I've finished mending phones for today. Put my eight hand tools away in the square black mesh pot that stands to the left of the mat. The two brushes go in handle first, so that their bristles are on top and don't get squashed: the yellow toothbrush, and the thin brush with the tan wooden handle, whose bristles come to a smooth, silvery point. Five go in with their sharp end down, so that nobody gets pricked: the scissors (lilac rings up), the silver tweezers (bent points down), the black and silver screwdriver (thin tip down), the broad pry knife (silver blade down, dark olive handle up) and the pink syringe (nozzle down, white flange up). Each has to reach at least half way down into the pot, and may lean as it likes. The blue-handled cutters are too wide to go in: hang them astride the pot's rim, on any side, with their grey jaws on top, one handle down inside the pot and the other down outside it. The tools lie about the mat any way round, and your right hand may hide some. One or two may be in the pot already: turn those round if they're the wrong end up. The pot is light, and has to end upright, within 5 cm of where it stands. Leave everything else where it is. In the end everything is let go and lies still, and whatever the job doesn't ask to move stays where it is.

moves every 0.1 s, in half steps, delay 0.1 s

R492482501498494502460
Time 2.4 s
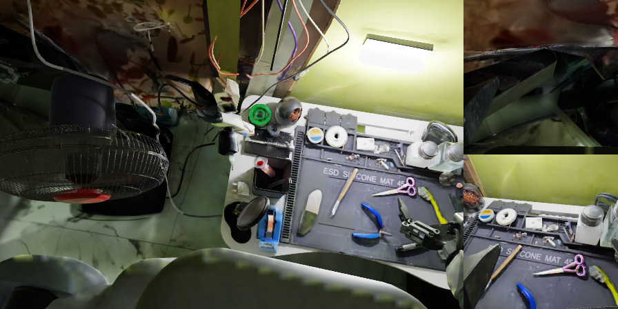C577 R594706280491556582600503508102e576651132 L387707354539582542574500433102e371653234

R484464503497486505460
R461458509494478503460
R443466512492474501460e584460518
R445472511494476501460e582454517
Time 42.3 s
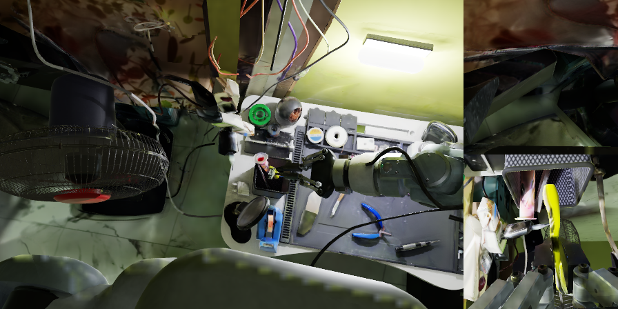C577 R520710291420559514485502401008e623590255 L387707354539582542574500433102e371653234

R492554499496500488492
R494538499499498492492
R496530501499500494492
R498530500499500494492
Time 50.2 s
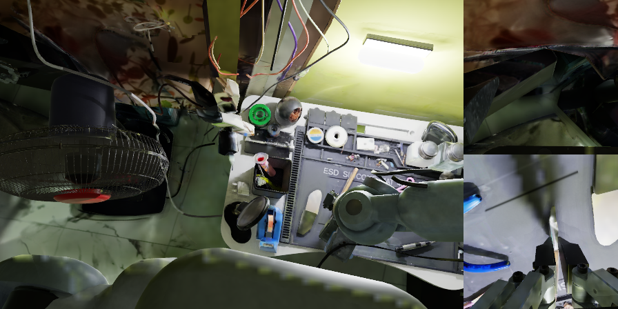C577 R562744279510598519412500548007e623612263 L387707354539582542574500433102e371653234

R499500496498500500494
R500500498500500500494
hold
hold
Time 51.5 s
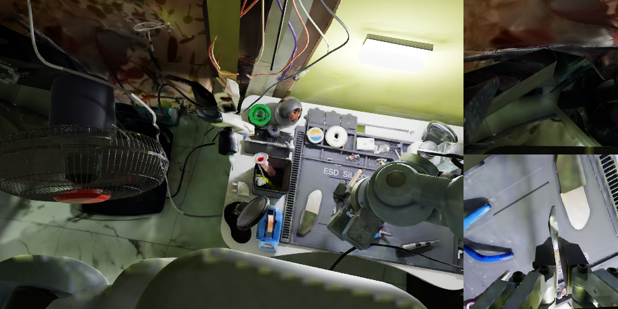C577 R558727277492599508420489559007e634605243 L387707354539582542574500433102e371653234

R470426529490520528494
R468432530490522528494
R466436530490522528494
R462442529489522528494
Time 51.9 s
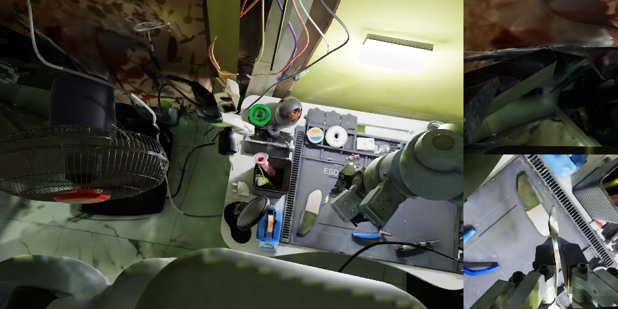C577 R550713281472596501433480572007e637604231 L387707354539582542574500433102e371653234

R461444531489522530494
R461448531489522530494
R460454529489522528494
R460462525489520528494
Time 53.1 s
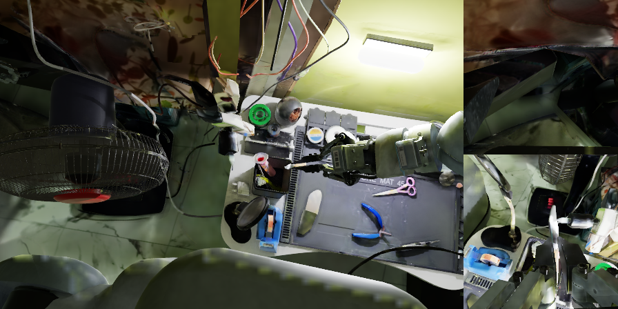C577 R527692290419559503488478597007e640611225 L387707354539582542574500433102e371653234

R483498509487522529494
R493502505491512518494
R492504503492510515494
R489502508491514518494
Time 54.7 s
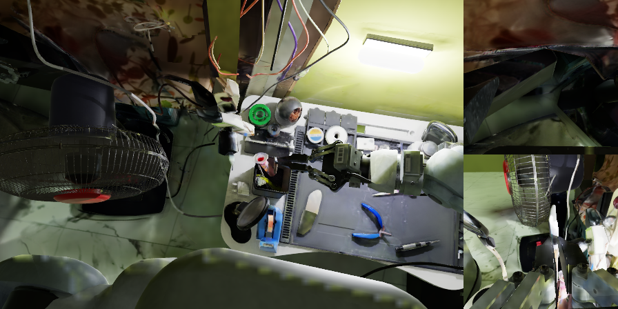C577 R520692293406530517516495599007e640618226 L387707354539582542574500433102e371653234

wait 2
R498518500500500498494
R496536501499500496494
R496558499499500494494
R498568498499500492494
R497570496499498492494e486506551
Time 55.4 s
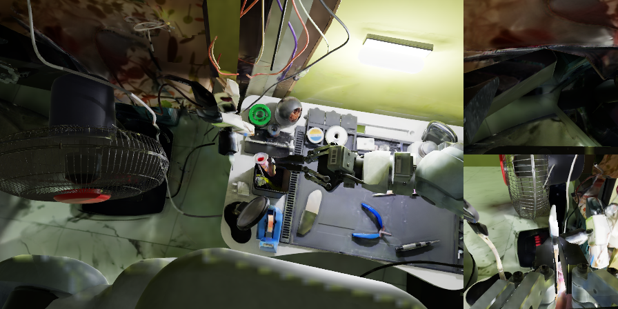C577 R519700294407533517516494599007e639619231 L387707354539582542574500433102e371653234

R497562496499498494494e484502551
R500546498
R500538500497500496494
R500534498497500496494
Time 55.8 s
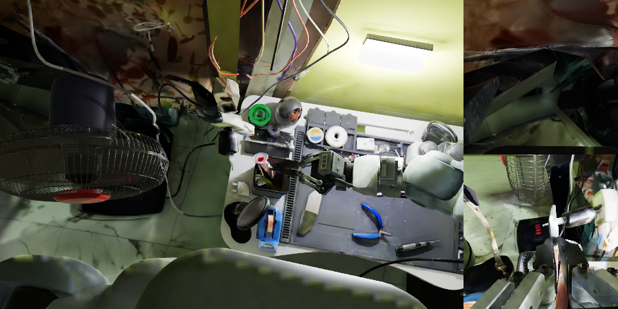C577 R518711294408536516515494599007e636620239 L387707354539582542574500433102e371653234

R499530496
R500526498499500496494e490496524
R500516498e492490524
R500512498
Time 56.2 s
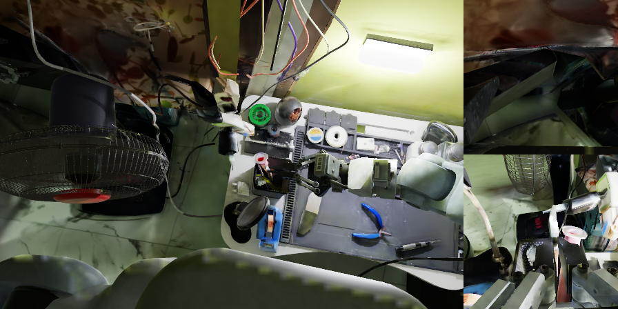C577 R518716294409538516515495599007e635621242 L387707354539582542574500433102e371653234

R500514500
R500516498
R499516496
R499516496500500498494e492496515
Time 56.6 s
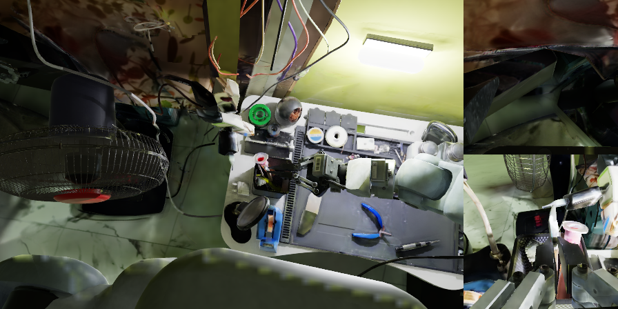C577 R518718294409538516515495599007e634621245 L387707354539582542574500433102e371653234

R499512496e492492515
R500504498500500498514
R502502500500500498509
R500500500500500500507
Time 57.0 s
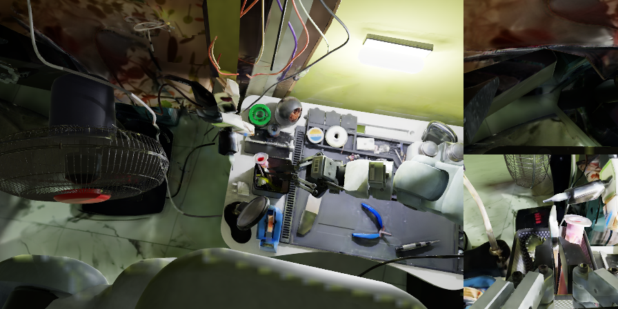C577 R518720294410539516515494599011e633621247 L387707354539582542574500433102e371653234

hold
hold
hold
hold
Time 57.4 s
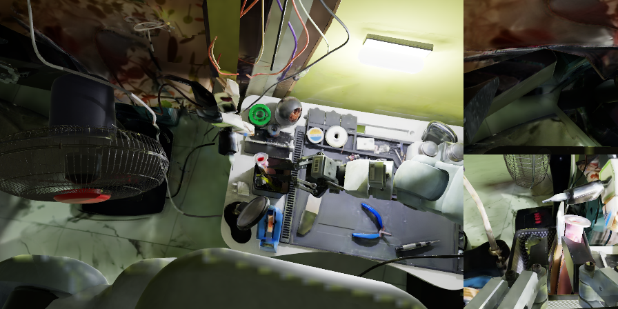C577 R518720294410539516515494599015e633620247 L387707354539582542574500433102e371653234

R510492496
R519484495
R530466497
R532454497
R547462488500498490516
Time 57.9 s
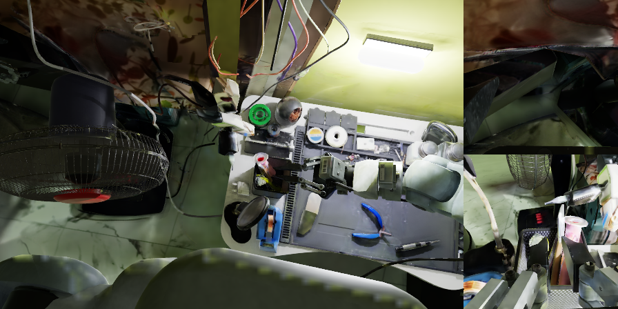C577 R522716292409539516515495599015e635618242 L387707354539582542574500433102e371653234

R559476476501496480516
R551482479501496484512
R549490476502496486500
R560500470501496482500
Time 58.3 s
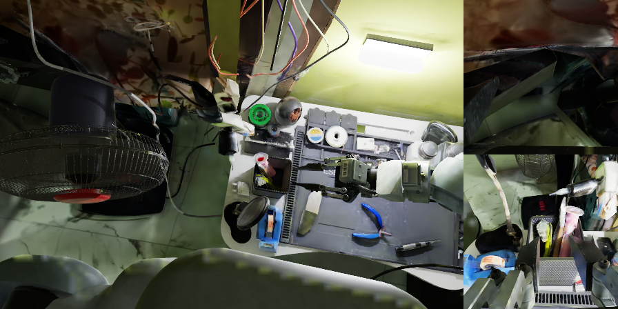C577 R532712288414549513512493599030e639611229 L387707354539582542574500433102e371653234

R558500470499498482500
R556502472501496482500
R559506468501496480500
R554506473501498482500e503516422
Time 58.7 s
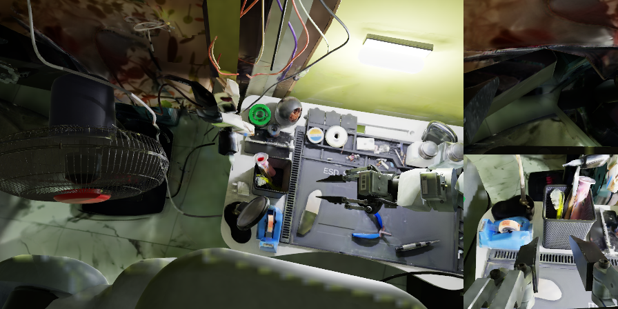C577 R545713282421561510507493599031e641610215 L387707354539582542574500433102e371653234

R552506473501496484500
R556508472501496482500
R551506477501498484500
R550508473501498484500
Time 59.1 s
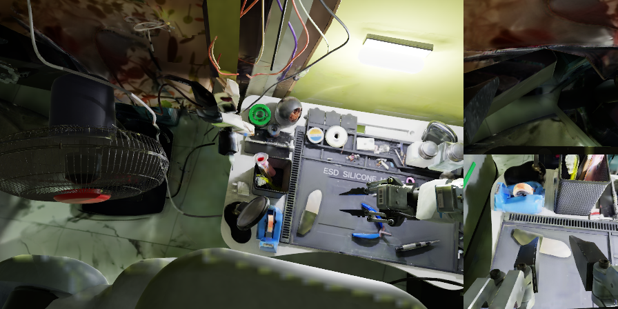C577 R557715275430571508503492600031e641613200 L387707354539582542574500433102e371653234

R558512470501496480500
R549508478501496484500
R547508478501496484500
R556514472501496480500
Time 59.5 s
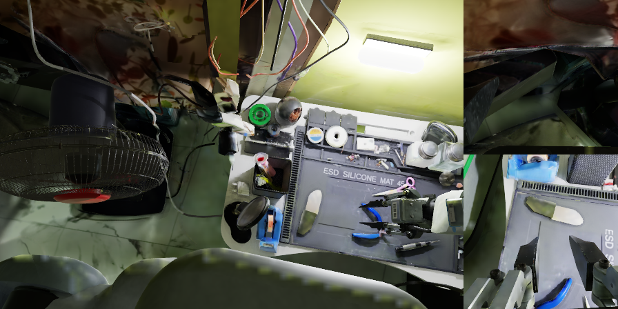C577 R568718269440580506499492600031e638619188 L387707354539582542574500433102e371653234

R545512476501498484500
R543512479501496480500
R550516473500494474500
R548516474502494473500
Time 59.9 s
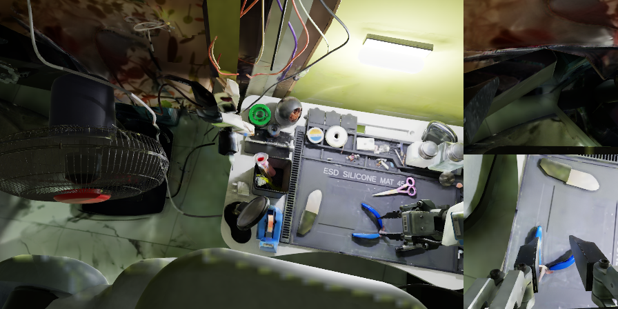C577 R578722263453588504495493600031e636624179 L387707354539582542574500433102e371653234

R540516475502496473500
R533514478500494474500
R527512479500494474500
R526512484500494474500
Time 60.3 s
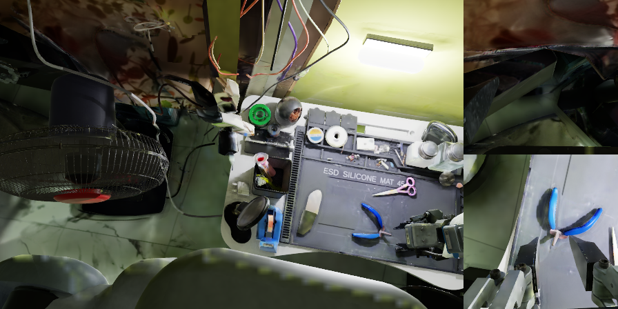C577 R588725259472596502490494599031e634625175 L387707354539582542574500433102e371653234

R520510485500492474500
R516510487499492472500
R512510486498492474500
R510510486499494480500
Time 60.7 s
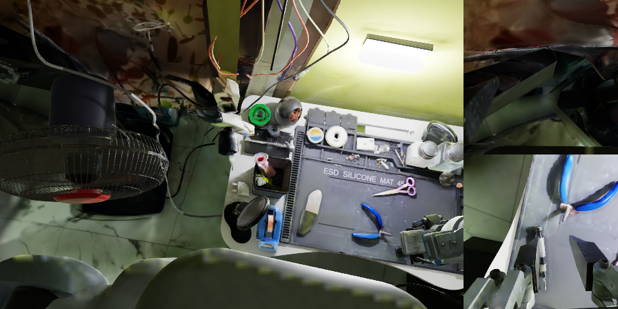C577 R593728256491600501485497599031e635623178 L387707354539582542574500433102e371653234

R510512488500496486500
R505508491499498494500
R505506493
R507508495
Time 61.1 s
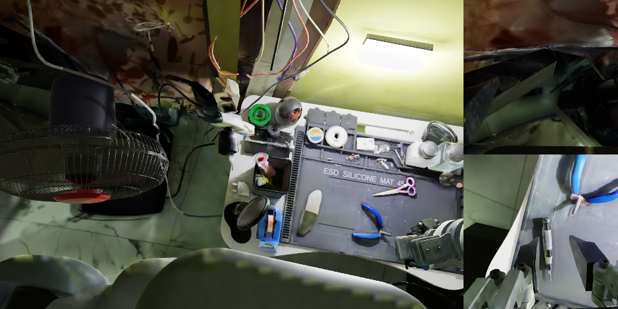C577 R595729254500600501482499598031e636621181 L387707354539582542574500433102e371653234

R509510494e499496496
R510512496
R508512497
R508512499
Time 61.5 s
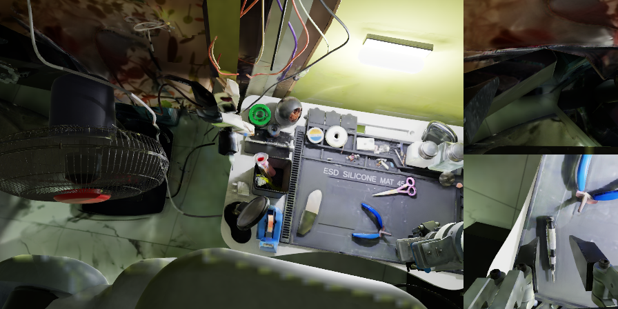C577 R596731253500600501482499598031e636621180 L387707354539582542574500433102e371653234

R506510497
R504506499
hold
hold
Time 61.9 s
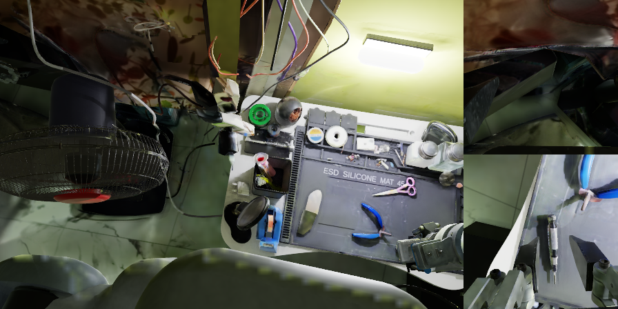C577 R597733253500600501482499598031e636621180 L387707354539582542574500433102e371653234

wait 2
R502518500
R504534499500498500500
R508534497
R508528497
R504524497
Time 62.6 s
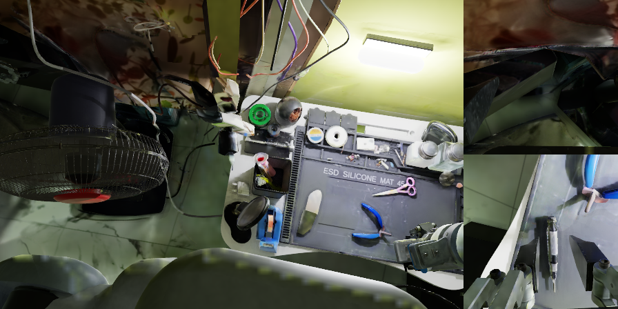C577 R598738254500600501481499598031e638619184 L387707354539582542574500433102e371653234

R503520495
R502516498
R502510498
R502510498
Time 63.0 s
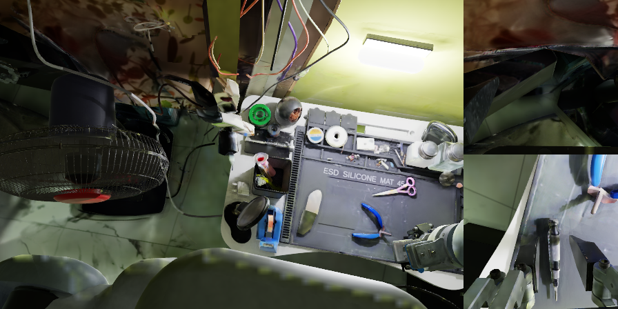C577 R598742253500600501481499598031e639618188 L387707354539582542574500433102e371653234

R502512498
R502512498
R500510500
R500508500
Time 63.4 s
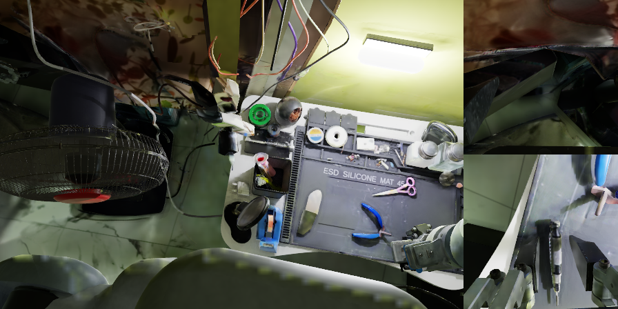C577 R598744253500600501481499598031e639617190 L387707354539582542574500433102e371653234

R502504500500500498469
R502502498500500500469
R500500498500500500479
R500500500500500500489
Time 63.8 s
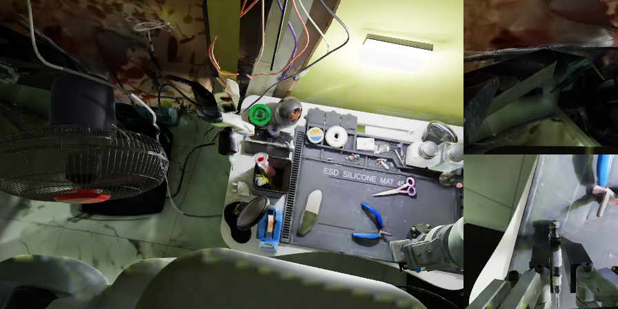C577 R598744253500600501481499598012e639617192 L387707354539582542574500433102e371653234

R500500500500500500489
R500500500500500500489
hold
R498480500500500502490
R494460501499500504490
